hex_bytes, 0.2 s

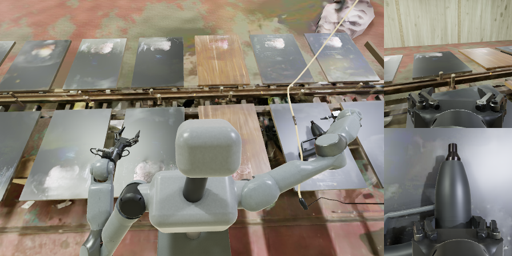R 805 1134 616, 10 99 13, 98 -12 16, 69. L -338 972 599, 24 25 94, 97 1 -25, 89. Camera 1171, 0 85 53, 100 0 0

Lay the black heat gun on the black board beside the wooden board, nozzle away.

7FB7FA802804802818000800800800800800800000
